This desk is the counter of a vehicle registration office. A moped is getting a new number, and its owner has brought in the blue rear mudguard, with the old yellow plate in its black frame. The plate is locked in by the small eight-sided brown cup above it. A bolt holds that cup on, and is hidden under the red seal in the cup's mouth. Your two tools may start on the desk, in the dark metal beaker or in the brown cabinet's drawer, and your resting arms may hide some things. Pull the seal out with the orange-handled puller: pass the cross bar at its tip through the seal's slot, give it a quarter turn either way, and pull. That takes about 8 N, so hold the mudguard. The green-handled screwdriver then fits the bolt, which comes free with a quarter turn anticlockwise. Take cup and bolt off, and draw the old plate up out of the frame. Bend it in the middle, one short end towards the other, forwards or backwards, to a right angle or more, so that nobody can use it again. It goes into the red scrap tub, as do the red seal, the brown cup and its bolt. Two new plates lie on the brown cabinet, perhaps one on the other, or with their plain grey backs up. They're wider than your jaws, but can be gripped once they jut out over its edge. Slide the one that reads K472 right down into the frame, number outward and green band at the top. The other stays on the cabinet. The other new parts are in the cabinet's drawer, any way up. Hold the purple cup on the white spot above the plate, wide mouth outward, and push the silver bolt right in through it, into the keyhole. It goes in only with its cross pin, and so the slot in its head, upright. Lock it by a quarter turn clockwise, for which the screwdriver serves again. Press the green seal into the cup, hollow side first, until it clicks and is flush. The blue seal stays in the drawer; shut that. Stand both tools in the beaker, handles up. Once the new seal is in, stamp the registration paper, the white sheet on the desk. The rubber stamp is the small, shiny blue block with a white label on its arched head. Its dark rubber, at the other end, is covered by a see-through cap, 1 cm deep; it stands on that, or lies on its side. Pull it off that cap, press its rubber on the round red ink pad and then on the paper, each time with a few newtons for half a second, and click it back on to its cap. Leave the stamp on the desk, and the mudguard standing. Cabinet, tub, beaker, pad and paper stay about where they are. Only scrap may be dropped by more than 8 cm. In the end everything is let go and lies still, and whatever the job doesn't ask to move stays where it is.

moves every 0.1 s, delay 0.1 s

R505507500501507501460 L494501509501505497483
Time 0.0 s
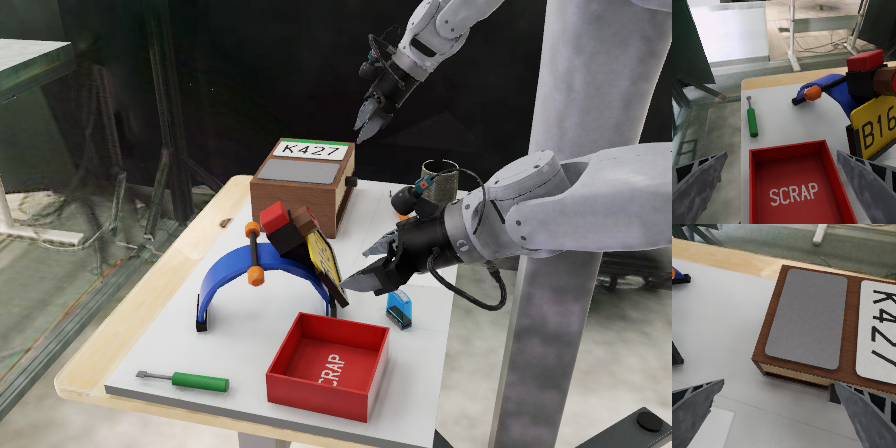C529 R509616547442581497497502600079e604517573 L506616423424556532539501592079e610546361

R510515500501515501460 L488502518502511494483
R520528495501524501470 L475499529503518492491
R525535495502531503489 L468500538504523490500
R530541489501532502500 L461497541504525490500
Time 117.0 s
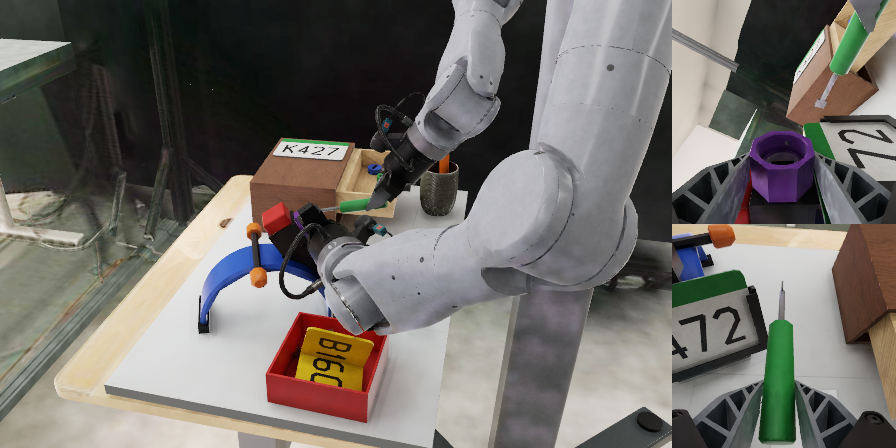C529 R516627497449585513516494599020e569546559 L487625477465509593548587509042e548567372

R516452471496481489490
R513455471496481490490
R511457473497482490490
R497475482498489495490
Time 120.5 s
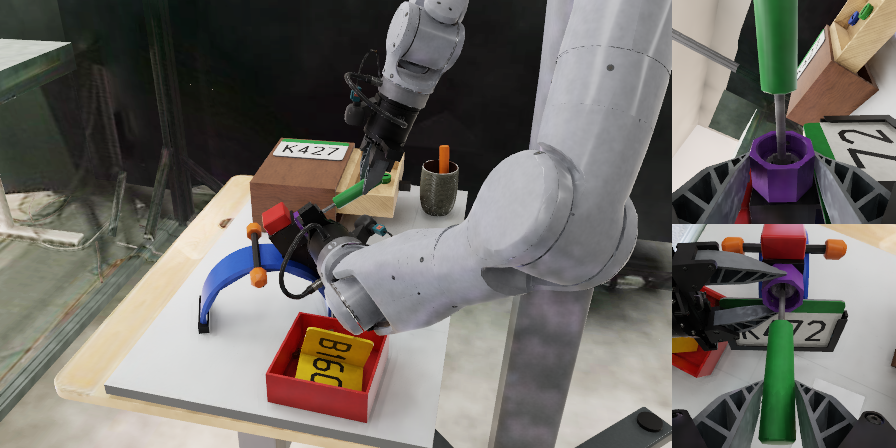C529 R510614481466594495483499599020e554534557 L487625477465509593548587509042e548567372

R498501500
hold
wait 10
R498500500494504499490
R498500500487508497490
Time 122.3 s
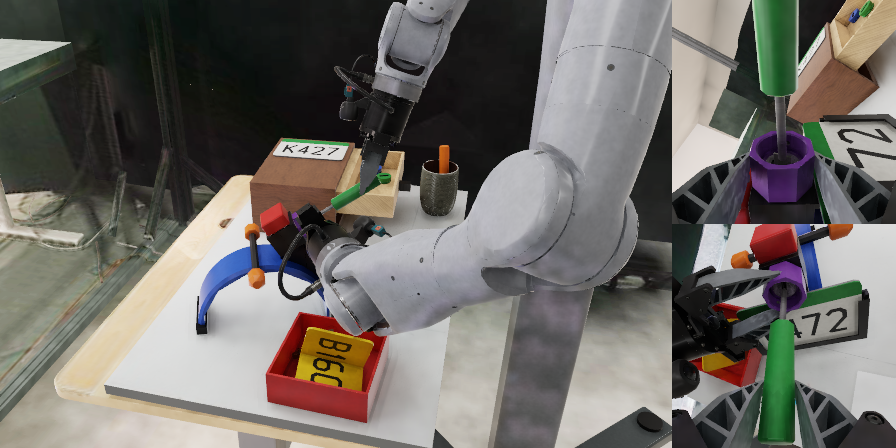C529 R509614479469590468504535594020e567532564 L487626477465510593548587509042e548566372

R500500504470519495490 L502499502
R500500504469519495490 L502499502
R501501504470519495490 L502499502
R501501503470519495490 L502500502
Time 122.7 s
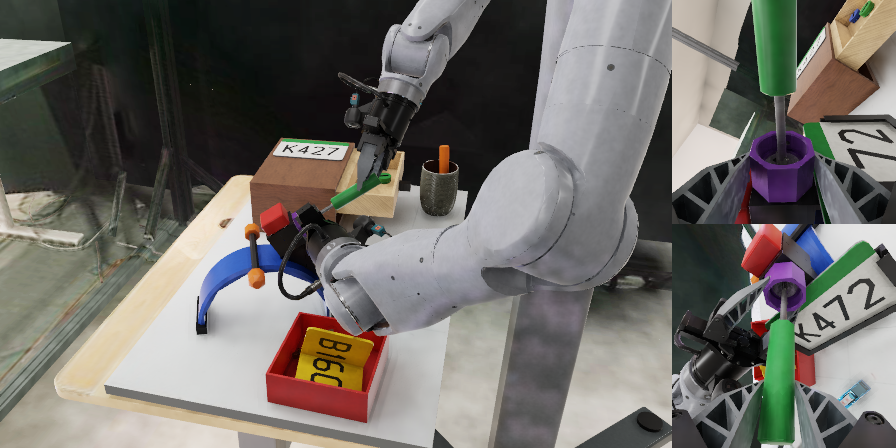C529 R509613479461567437533574559020e581532569 L487625477465510593548587509042e548566372

R501501503470518494490 L501500501
R501502502470518494490
R501502502474516495490
R501502500477514496490
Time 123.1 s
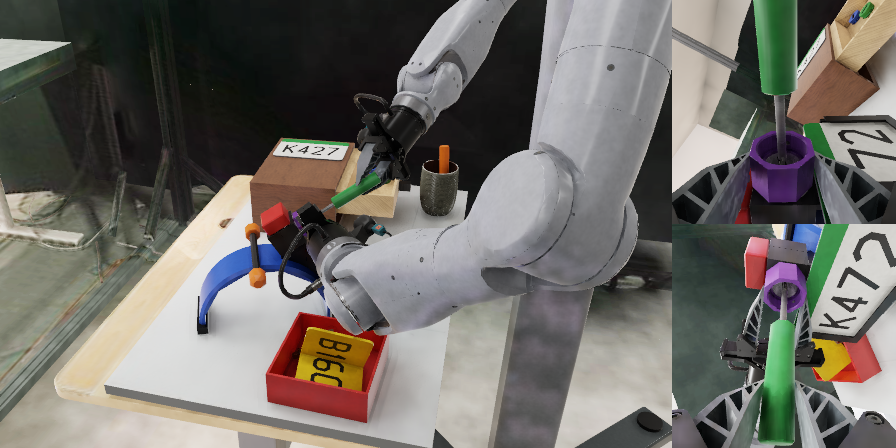C529 R509612479448540425548587512020e586536568 L487625477465509593548587509042e548566372

R501502500484510497490
R501502500489506498490
R501501500501499500490
R501501500511494501490
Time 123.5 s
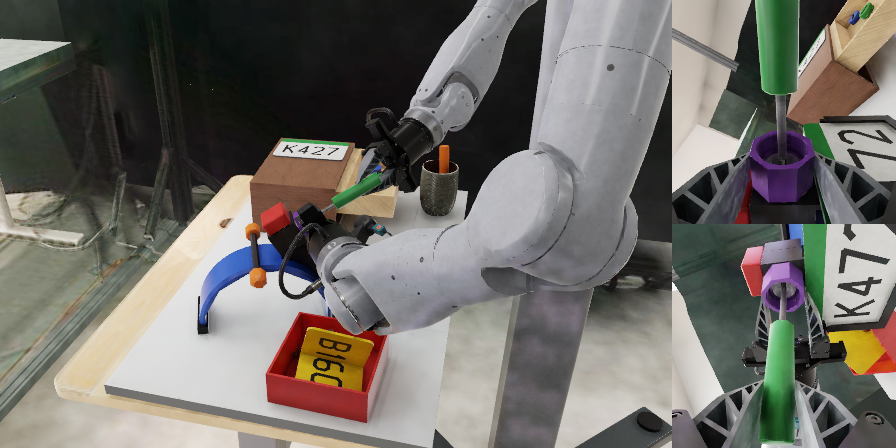C529 R509613479442531424551586496020e587539567 L487626477465510593548587509042e548567372

R503497501508496501490
R506495502
R516490503
R524486504
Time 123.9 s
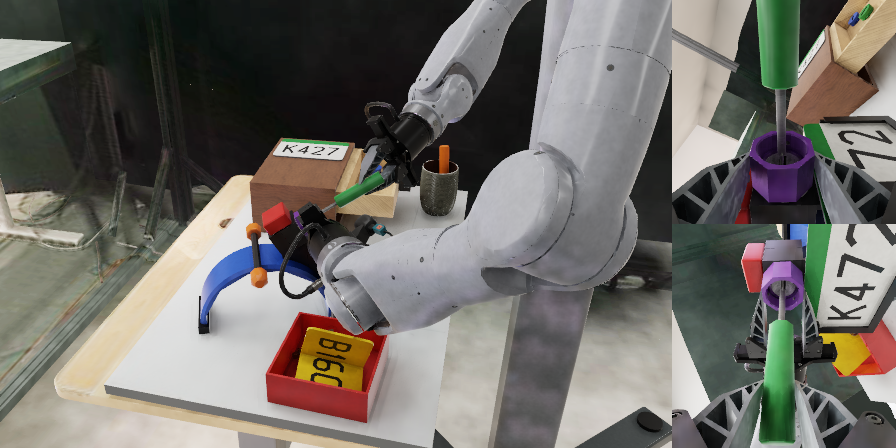C529 R512610480445535425549587504020e589535569 L488625478465509593548587509042e548567372

R528485505
R528486505
R521489504
R515493504
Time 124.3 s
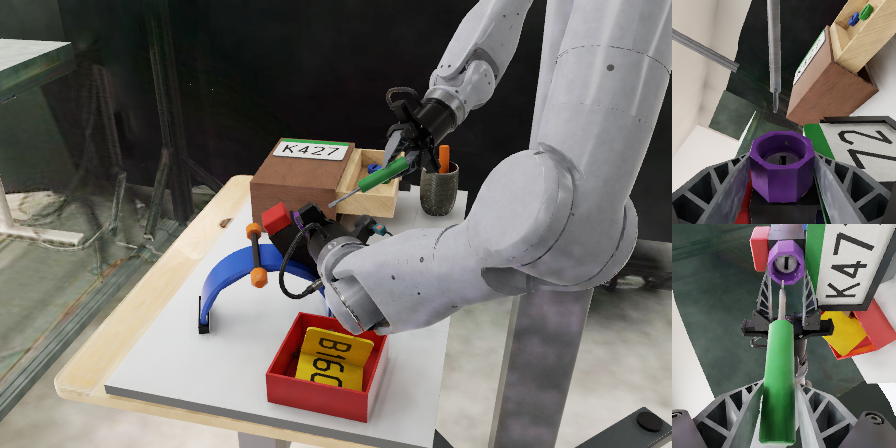C529 R522605481445535425550587504020e595529571 L488625478465509593548587509042e548567372

R508497502
R504499501
hold
hold
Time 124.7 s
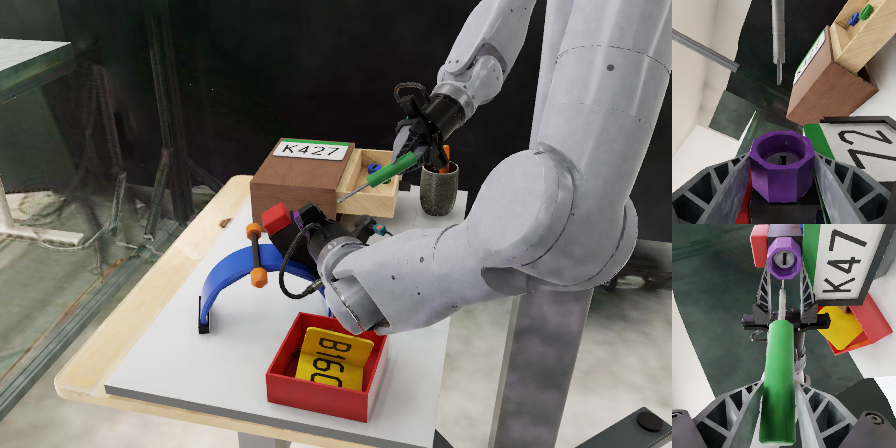C529 R524604482445535425550587504020e597526572 L487625478465509593548587509042e548567372

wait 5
R504501504505494504490
R507502508511489509490
R510504517519483515490
R513504521524477520490
R512503525525476521490 L500500500500500500514
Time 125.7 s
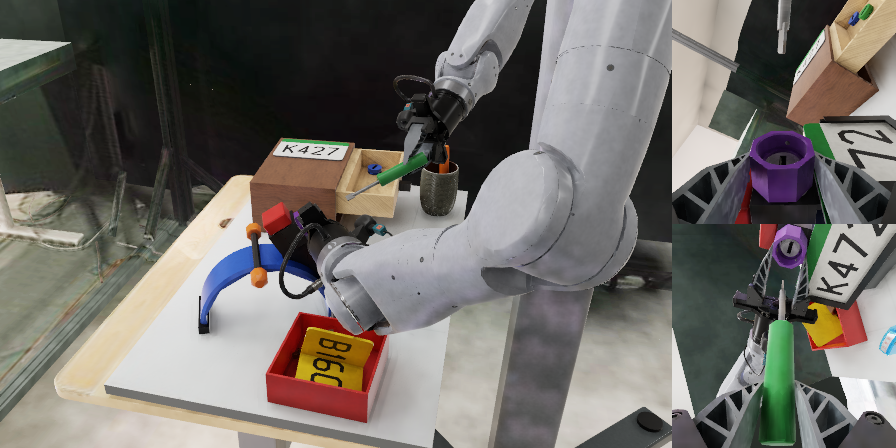C529 R530606486457544421525590536020e600522572 L487625478465509593548587509042e548566372

R512502525525477521490 L500500501500500500513
R512502526525477520490 L503499494500500500511
R513501527524476519490 L506499487
R513500530524475519490 L510492479501500497508
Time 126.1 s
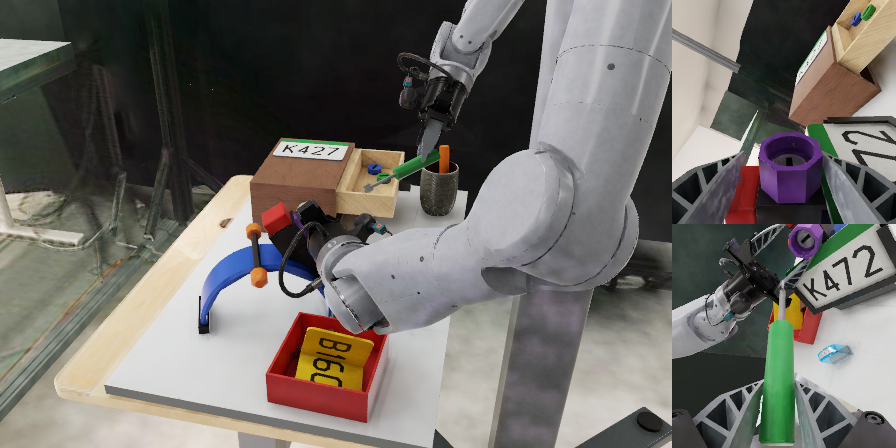C529 R537608496470561427480571568020e605515573 L487624476465509593547588510054e549565369

R513500532524474518490 L514484476503500494508
R514500535525473518490 L515468482506499489505
R514499536525473518490 L515456489508499485500
R515498539525472517490 L514450493509499484500
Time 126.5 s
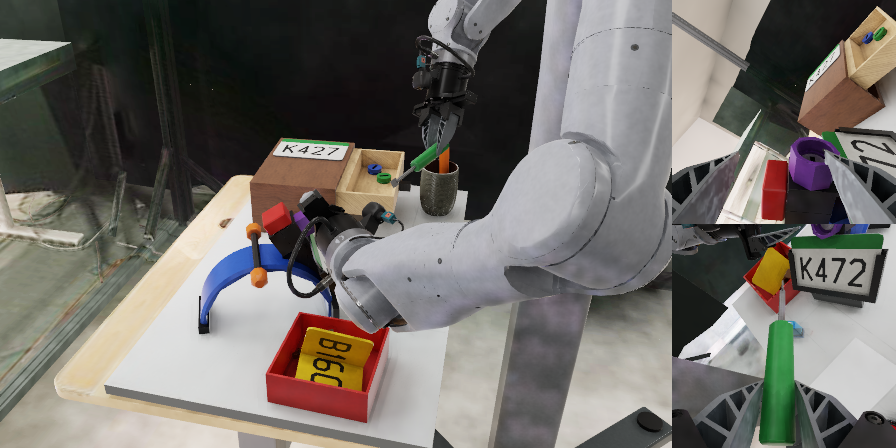C529 R543609508478577440441539571020e610508572 L491613469464506593557581517062e551559361

R515497542526471516490 L513451492509499484500
R513496544526472516490 L508458491509498483500
R512495543525472515490 L502465489508497482500
R511494543524473513490 L494475488507495480500
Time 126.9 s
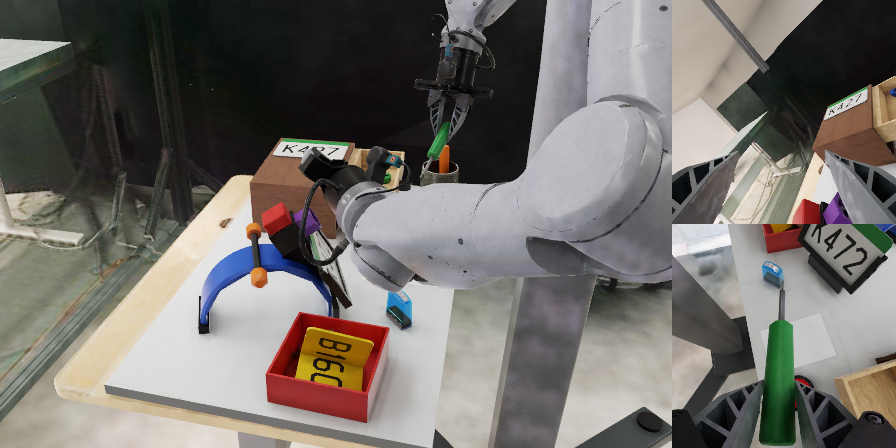C529 R549608527478592466408492537020e619499568 L493592466461501592575558531062e552548351

R509492543523474512490 L487483486507494479500e503484489
R507491545523474511490 L478494484506492478500e502490493
R505489546522475511490e509471487 L471502483505491476500
R504490544523474511490e506473488 L467510484503491475500
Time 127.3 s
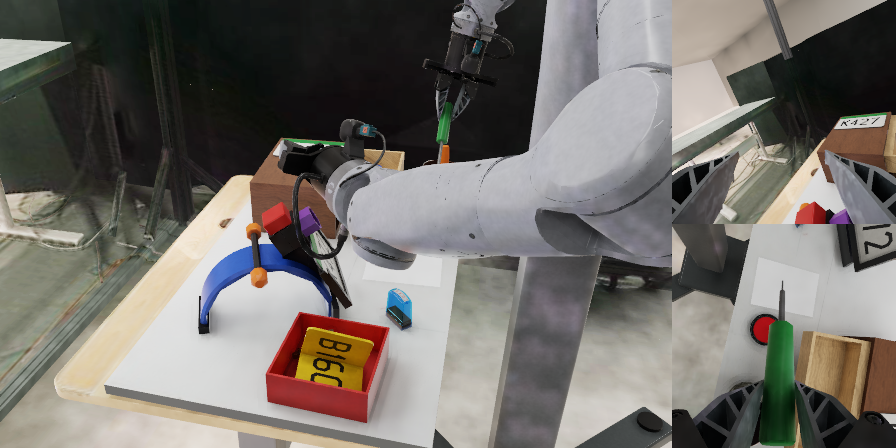C529 R551605546470595488405469492020e624489564 L484588459451507587585526545062e552543347

R507493543525472509490 L462512484501491476500
R506497534525472508490 L466516489499495477500
R506500527525472508490 L472517495498499478500
R507506516524471507490 L479519502496504478500
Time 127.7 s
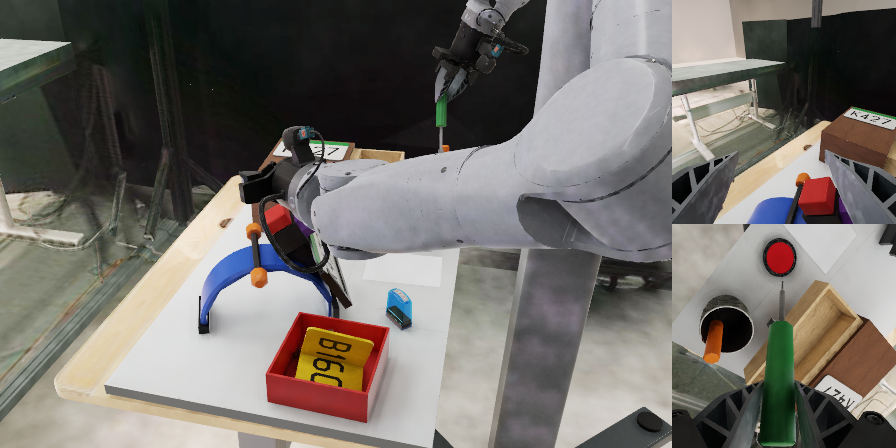C529 R552602561456590508426469441020e625483561 L471596455451527583585494552062e548543349

R509510510525471506490 L485520507494507479500
R508514503525471505490 L492521514492512480500
R509517499525471504490 L500524520492517480500
R508524497519477503490 L502524523492519482500e464517540
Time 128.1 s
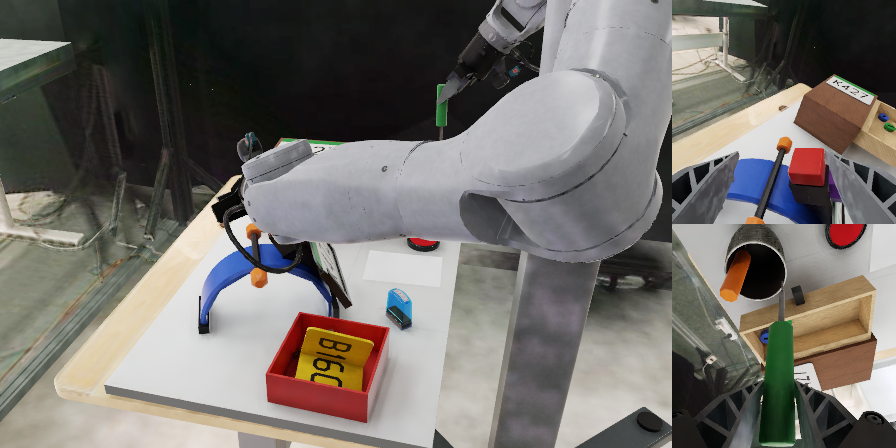C529 R553606565441578520463496407020e620485564 L470607459479549585588471538062e538547358

R508530496513483502490 L505525525491521483500
R504536495506491501490 L505521525492518484500
R502542494 L503519521492515487500
R499542493 L502514515495511491500
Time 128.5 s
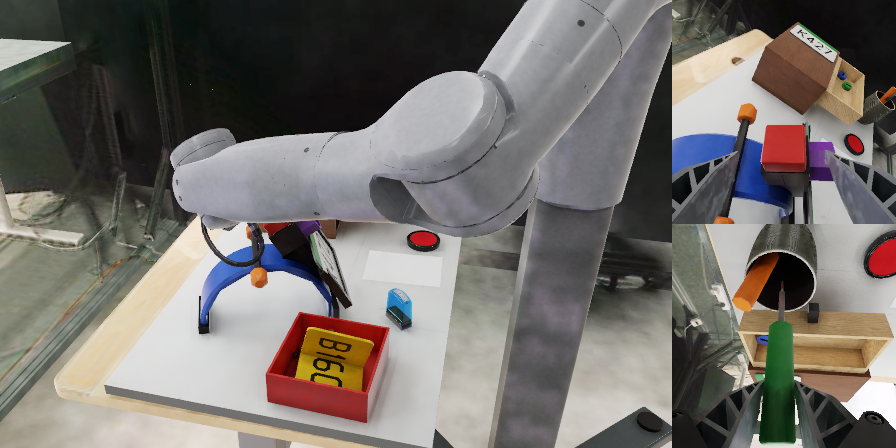C529 R555619565436574521477507403020e614497569 L473617468515560579587454519062e524551374

R499541493 L501509511496508494500
R499537494 L500505505498504497500
R499533495 L500501502
R499525496
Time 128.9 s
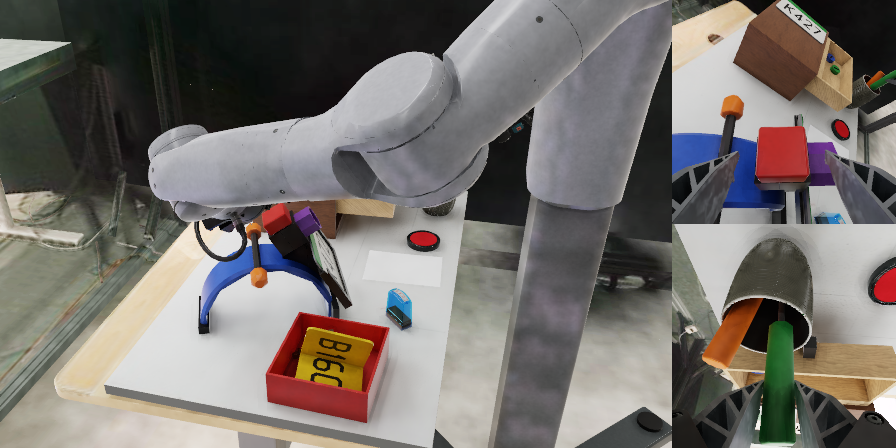C529 R555632564436574520477506403020e610510572 L473619471523561576585450514062e518550383

R499519497
R499512498
R500508499
R500504500500501500514
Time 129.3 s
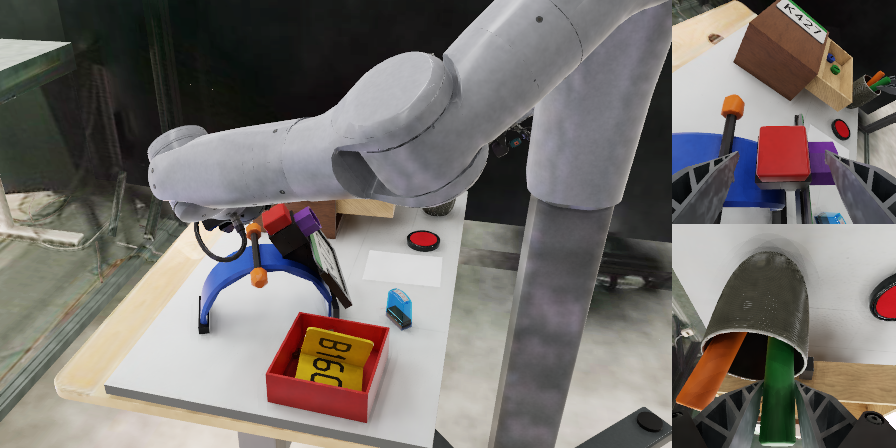C529 R555638563436575519477506403020e608516572 L473619471523561576585450514062e518550383

R500502500500501500513
R500501500500500500511
hold
R505495498
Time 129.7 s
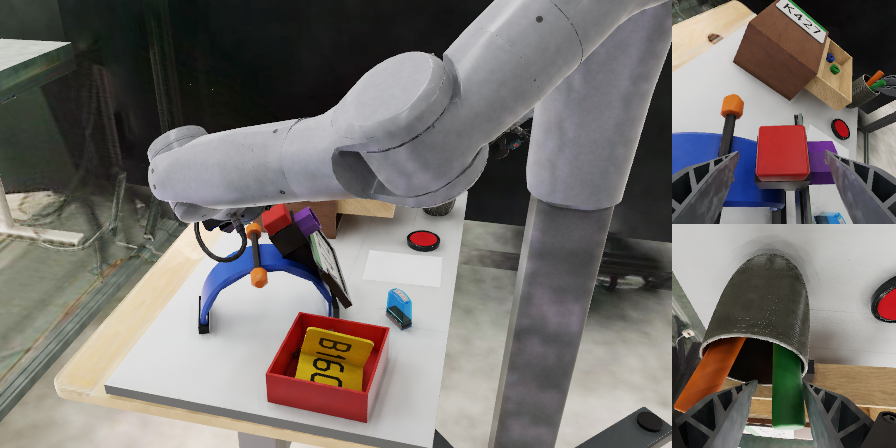C529 R555639563436575520477506403031e608516572 L474619471523561576585450514062e518550383

R509490497
R516481496
R520474495
R515471497500501498511
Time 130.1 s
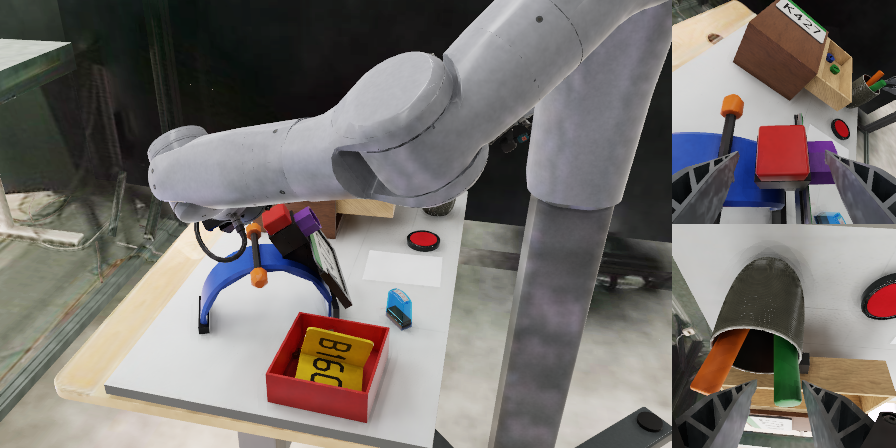C529 R559633561436574520477506403032e610512572 L474619471523561576585450514062e518550383

R507470500499500497511
R484479509498499493506
R466489517497499488500
R451496518496499489500
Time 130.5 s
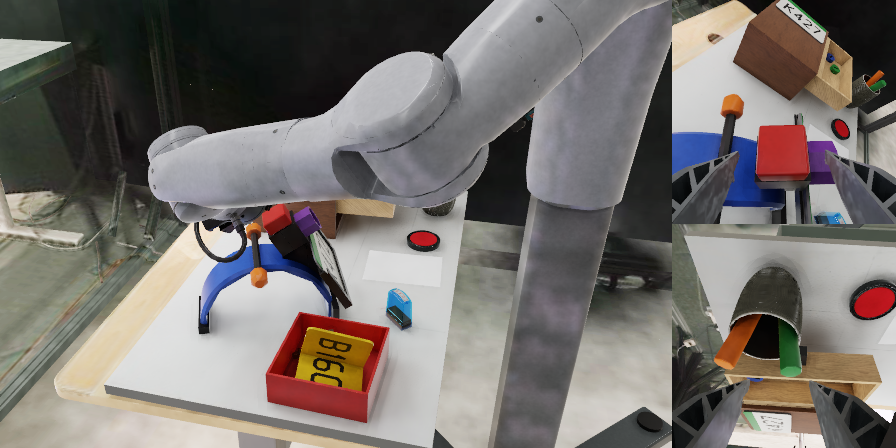C529 R558626562447584516479505402042e613502571 L474619471523561576585450514062e518550383

R449503518496499489500
R448514517495498489500
R448522515495498489500
R455524512496499490500
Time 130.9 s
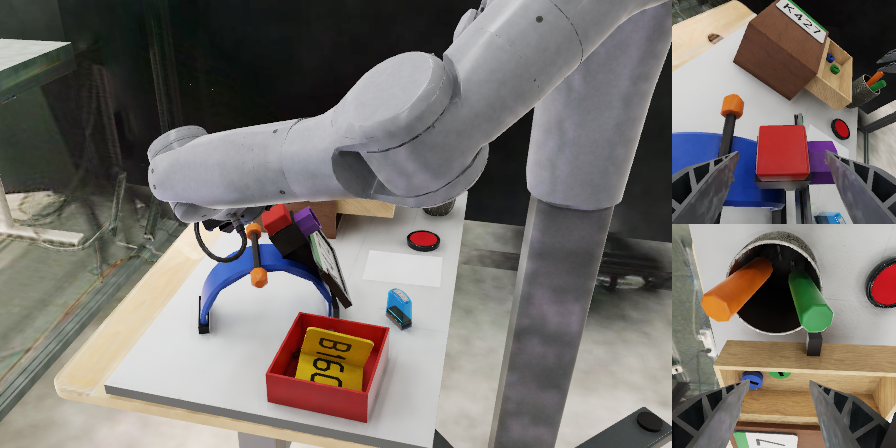C529 R541632570466593509482503402042e609508572 L474619471523561576585450514062e518550383

R460522508496499493500
R471516504496499495500
R478511502497500497500
R487505501
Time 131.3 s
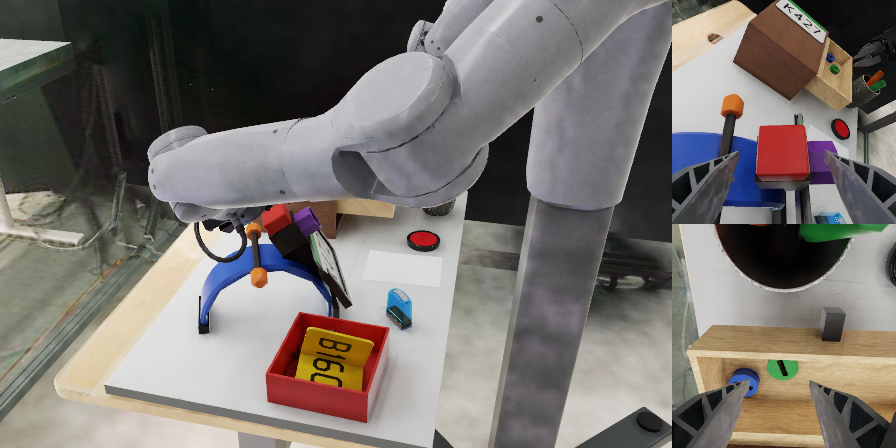C529 R531638572474596505483501401042e602519573 L474619471523561576585450514062e518550383

R493501499
R498500499
R498500499
R498500499
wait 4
R498504500 L502505506
R497509501 L504510511
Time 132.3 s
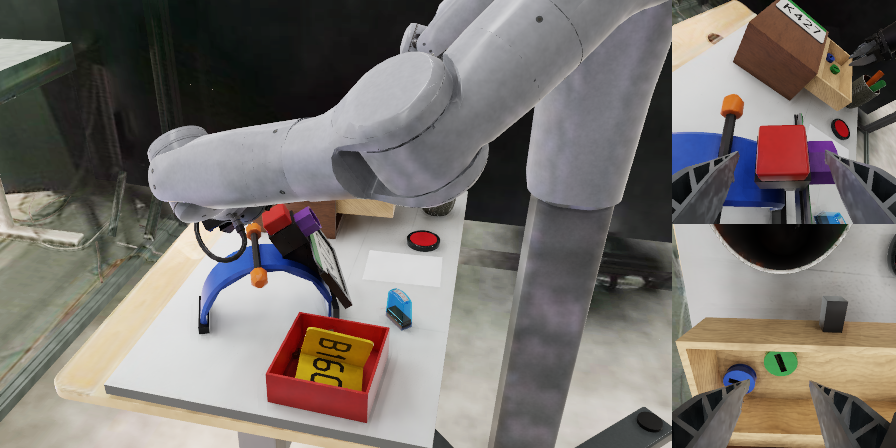C529 R529640572474597504483500402042e599523572 L473619471523561576585450514062e518551384

R496517501 L507513515
R496523500 L507514514500499500500
R498523499 L505509509500499500460
R498520499 L503503504500500499460
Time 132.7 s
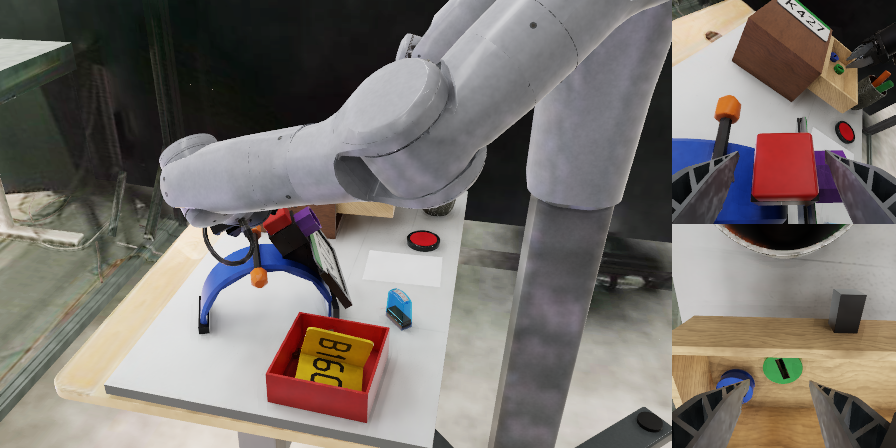C529 R527646573474596504483500402042e596526572 L475624475522561576585450515055e518552386

R499514499 L500500501500500500460
R499510499 L500500501500500500460
R500506499500499499460 L500499501500500500460
R502503499500499499460 L500499501500500500460
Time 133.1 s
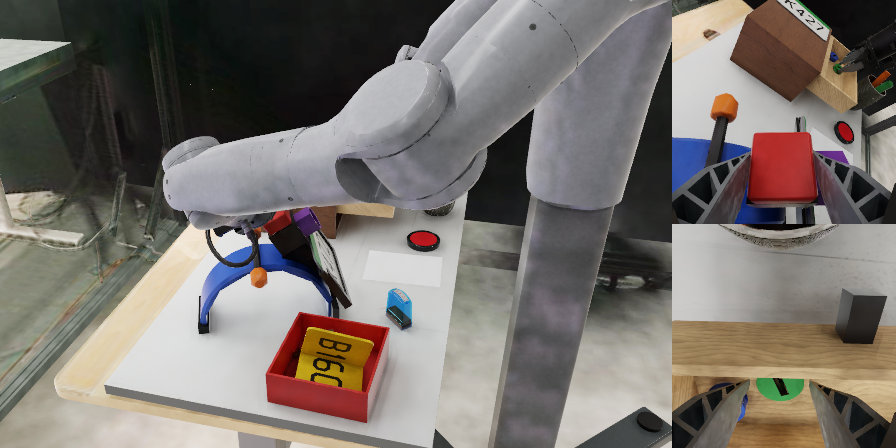C529 R526651573474597504483500401032e594530571 L476624476523561576585450515042e519553387

R502501499500500500469
R502501499500500500469
R502501499500500500469
R503501500
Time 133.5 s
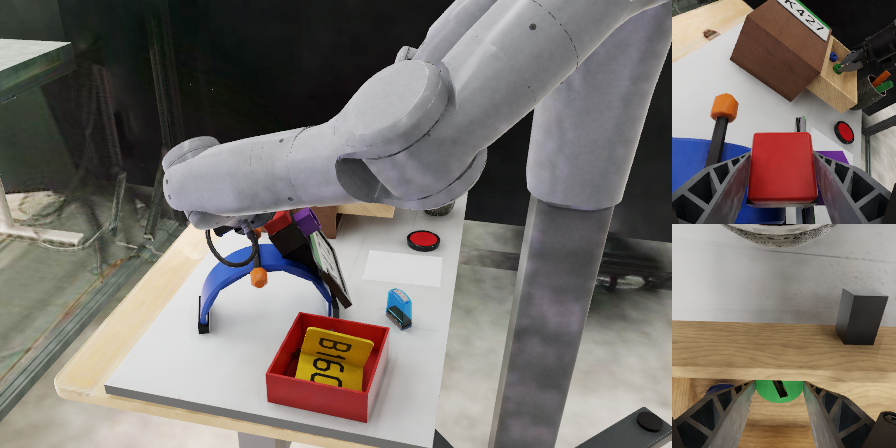C529 R525651573474596504483500401032e594530571 L476624476523561576585450515042e519553387

R503501500
R503501500
R503501500
R503501500
R502501500
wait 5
R501489500
R501477500
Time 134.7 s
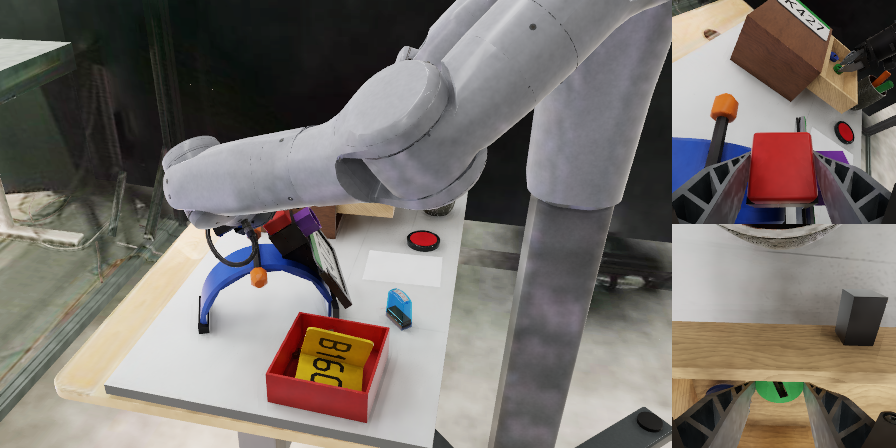C529 R527650572475597504483500401032e595529571 L476624476523561576585450515042e519553387

R495464494498505501490
R490457488495511502490
R484467469487522504490
R481478456482531505490
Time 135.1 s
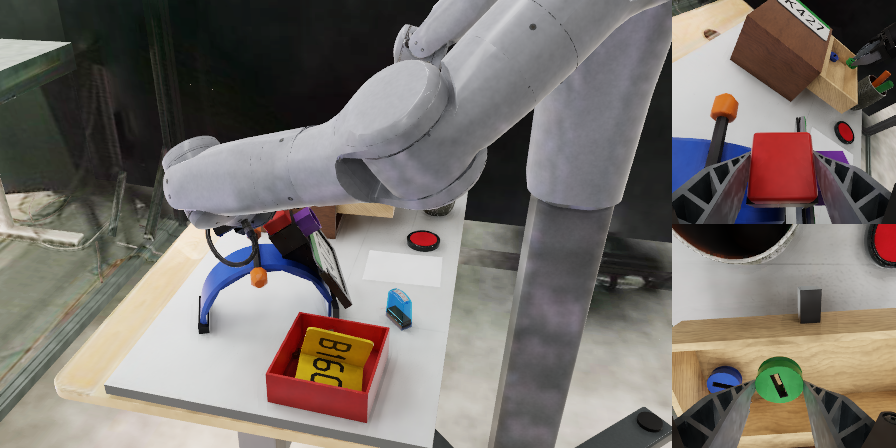C529 R525637565474597499464489407032e598523572 L476624476523561576585450515042e519553387

R481485448480533504490
R482487447479534504490
R482488445479534504490
R483488445479534504490
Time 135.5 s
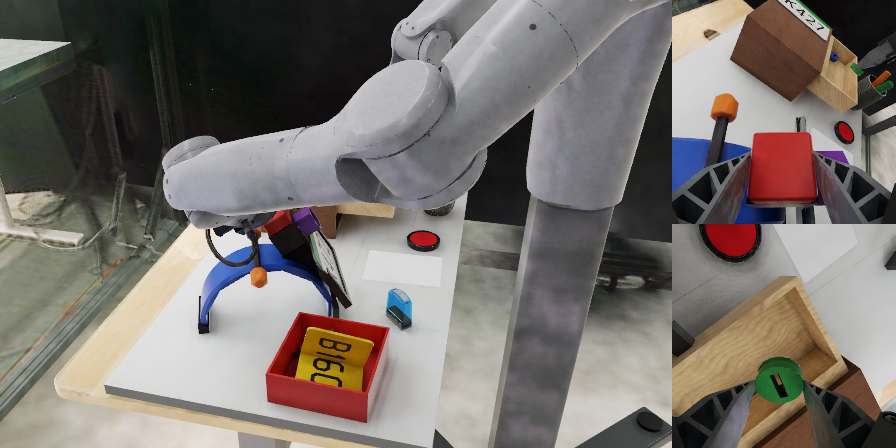C529 R518632544465592485425463445032e598524572 L476624476523561576585450515042e519553387

R483488444479534504490
R483488445479534504490
R484488443478534503490
R484488442478534503490
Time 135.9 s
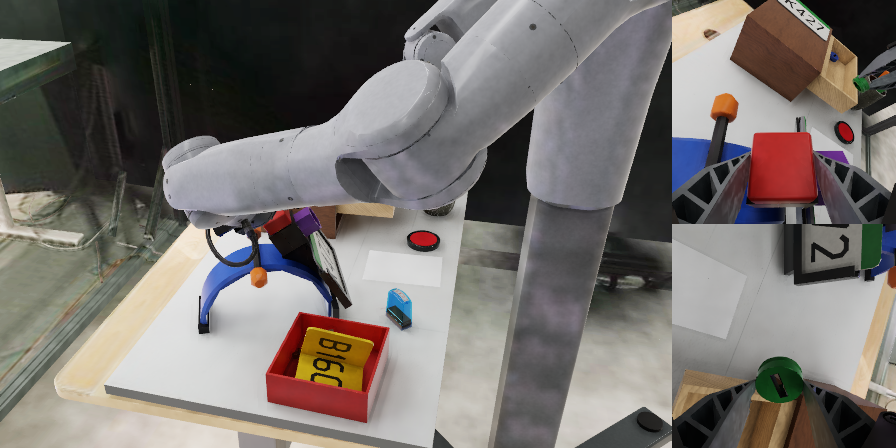C529 R512628525452586481413451496032e597529571 L476624476523561576585450515042e519553387

R484488442478533504490
R485488441478534504490
R486489440478534503490
R486489437477533504490
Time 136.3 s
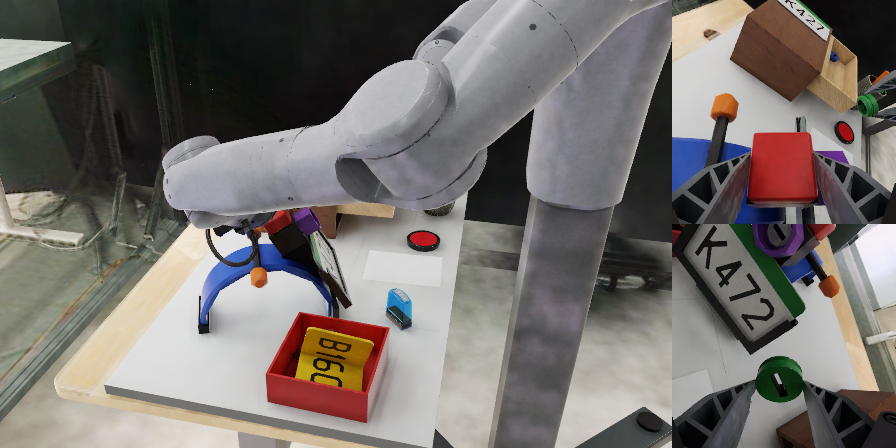C529 R505623502437576486433455560032e597546562 L476624476523561576585450515042e519553387

R486489439477533504490
R487490440477533503490
R485497456484522501490
R484504471490510500490e490523468
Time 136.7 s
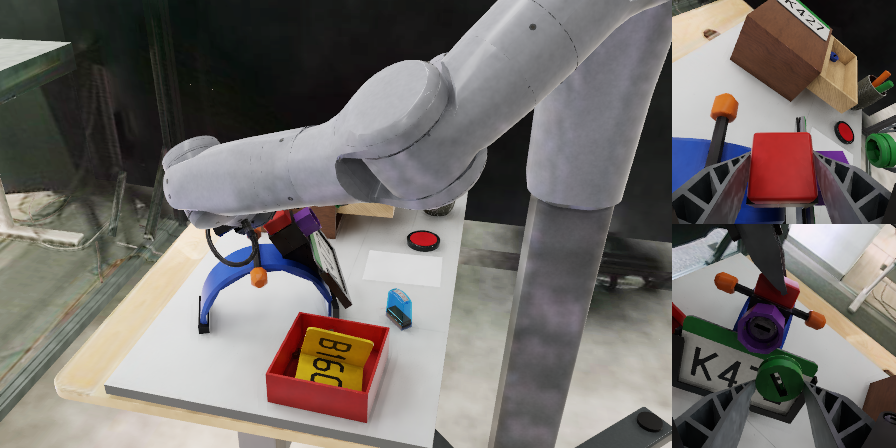C529 R499620481429571494467474591032e598566544 L476624476523561576585450515042e519553387

R483504491496505501490e485508489
R485502498
R491500501
R495499500
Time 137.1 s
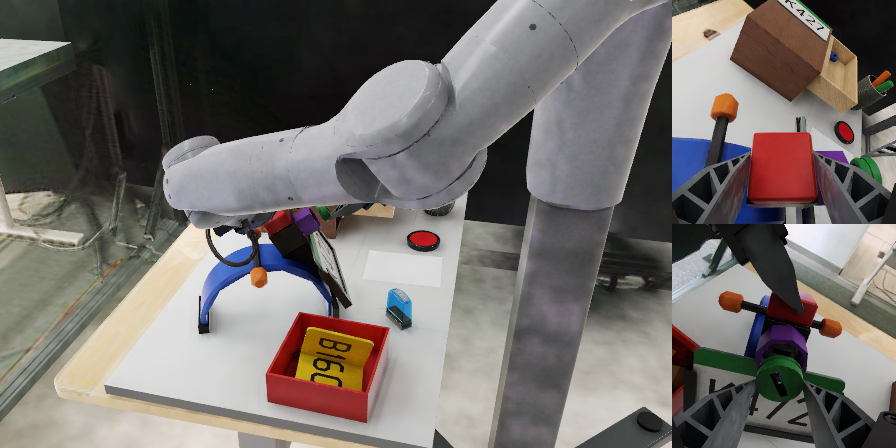C529 R495622478429570495471477593032e596571538 L476624476523561576585450515042e519553387

R497498500
R497498501
R498498501
R498498501
R498498501
R498498501
R498498501
R498498501
R498499501
hold
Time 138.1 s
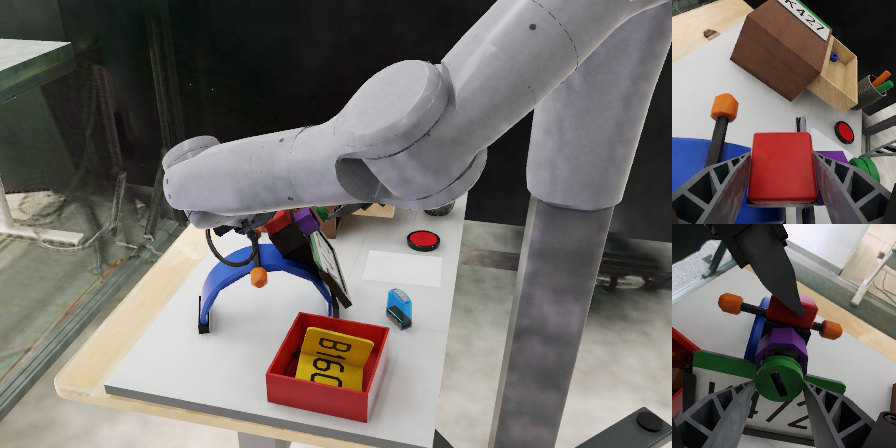C529 R495622478429570495471477593032e595571538 L476624476523561576585450515042e519553387

hold
hold
R498503500500499498490
R497505499500499497490
R496503500
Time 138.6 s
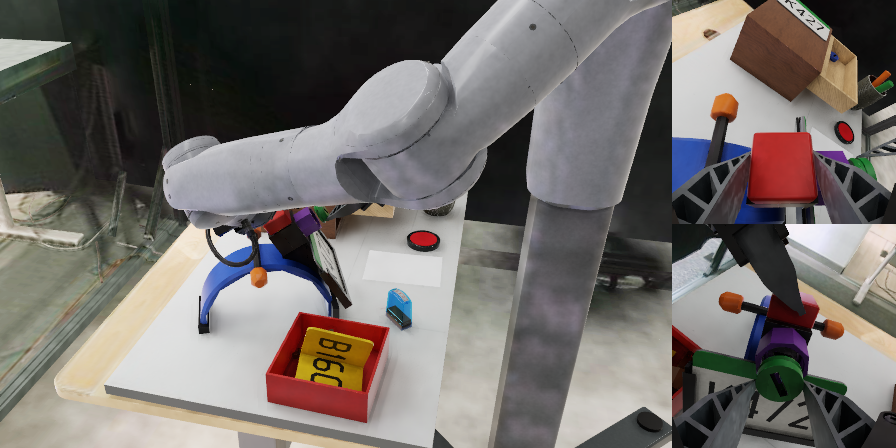C529 R494622478430571495470478593032e595571538 L476624476523561576585450515042e519553387

R497502499
R496503499
R495503498e490498503
R495502498e490498504
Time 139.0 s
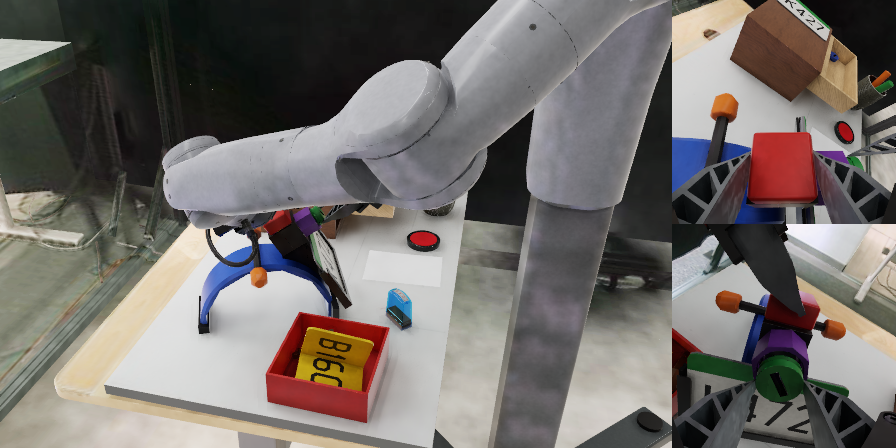C529 R492624477431572494470479593032e593571538 L476624476523561576585450515042e519553387

R495501501
R498502500
R499502499
R499501499500500500514
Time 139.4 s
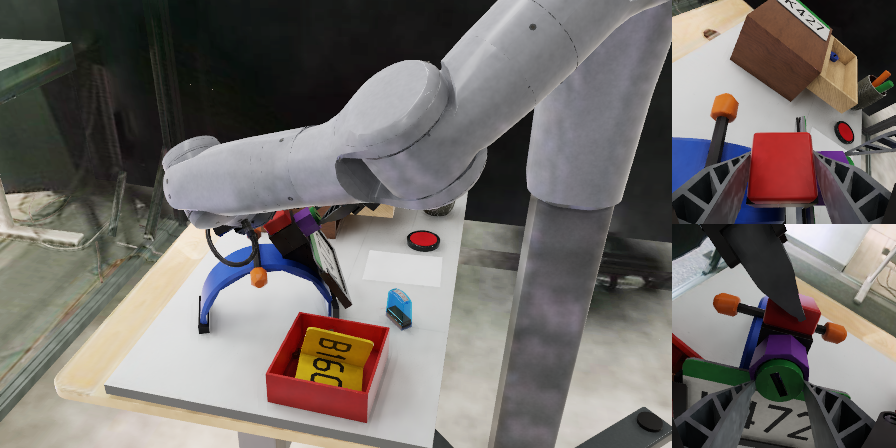C529 R491624478430572495470478593032e590571538 L476624476523561576585450515042e519553387

R500501499500500500508
R504496499500500500506e497497506
R507492501e499495508
R505493501501499500479
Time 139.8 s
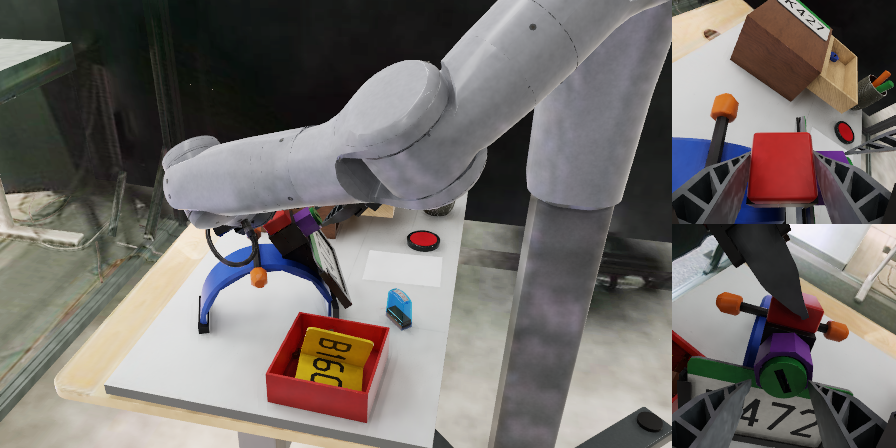C529 R492623477430572495471478593040e590570539 L476624476523561576585450515042e519553387

R503498501500499500479
R500501500500500500489
R499502500
R498502499
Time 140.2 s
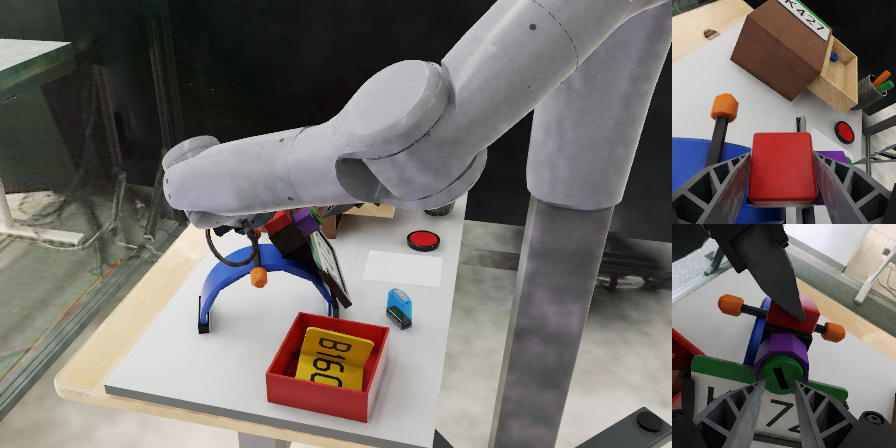C529 R493622478430572494470478593020e590569540 L476624476523561576585450515042e519553387

R498502499
R497502499e492498503
R496503499e490497503
R494502501
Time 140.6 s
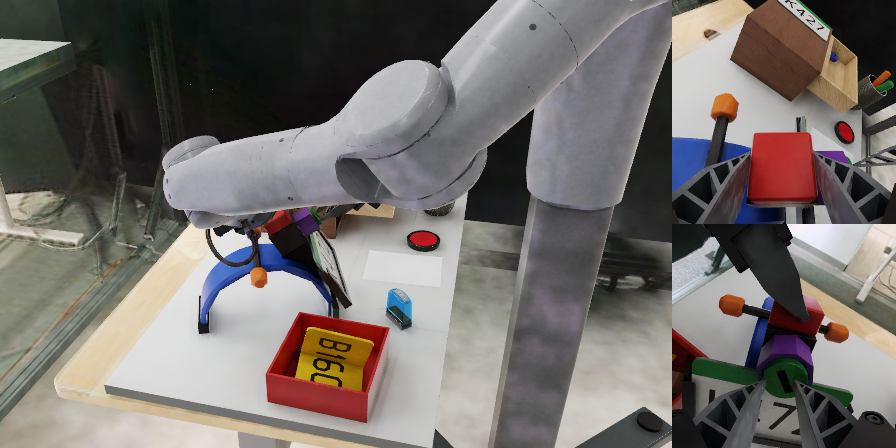C529 R492623477431572494470479593020e588569540 L476624476523561576585450515042e519553387

R495503501
R495503501
R496502500
R496502500
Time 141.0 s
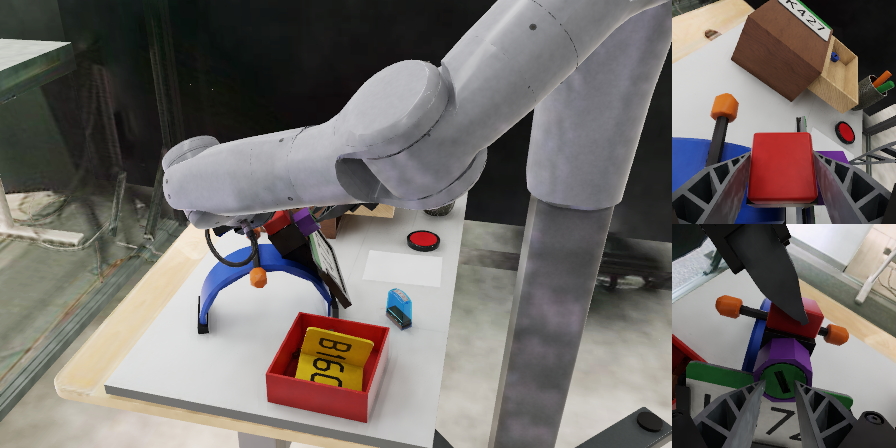C529 R490624477430572494470478593020e586569540 L475624476522561576585450515042e519553387

R497502500
R498502500 L502500501
R498503501e494497503 L503500501
R507498502500500500517e500495508 L503500502
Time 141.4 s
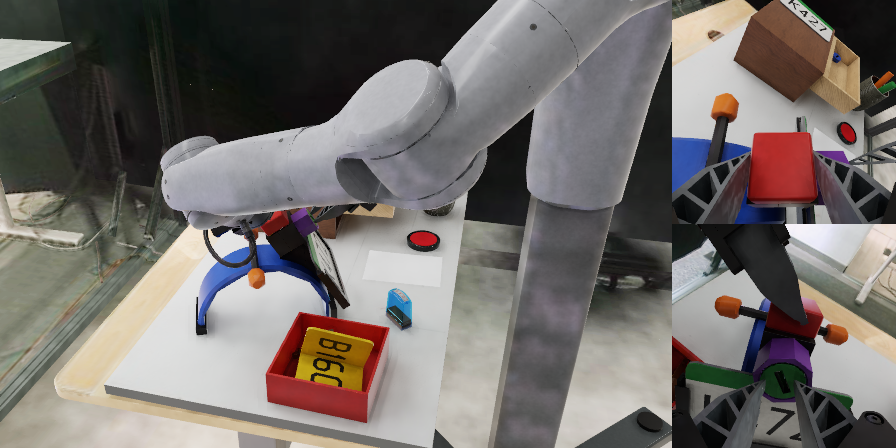C529 R490624477430571494470478593020e586569541 L475624475522561576585450516042e519553387

R516492504501500500517 L504500502
R522489505501500500509 L503500502
R524490503
R515495503
